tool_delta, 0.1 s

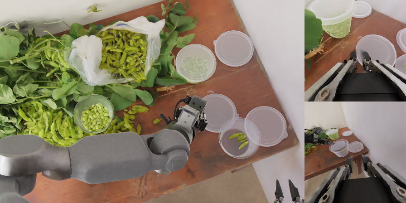R 343 1168 136, -2 49 87, 100 0 2, 30. L 143 1273 379, 34 72 61, 87 -1 -49, 13. Camera 1284, 0 96 29, 100 0 0

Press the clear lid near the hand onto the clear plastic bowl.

R500500500500500500499 L500500500500500500491
